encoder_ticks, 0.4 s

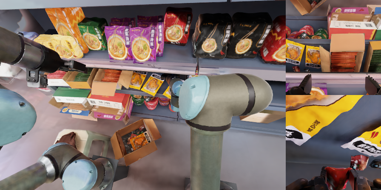R joints 101 -44 107 -213 -87 -1, 717 -14 616, 83 22 -51, -26 97 0, 39. L joints 73 -128 113 -105 -82 -14, 372 374 978, 50 1 -86, 0 100 1, 87. Camera 85 11 1308, 51 17 -85, 17 -98 -9
3198,1551,3268,-377,1055,2034,39,2879,596,3330,857,1120,1888,87

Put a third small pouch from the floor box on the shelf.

3204,1608,3168,-303,1045,2036,40,2879,596,3330,857,1120,1888,87
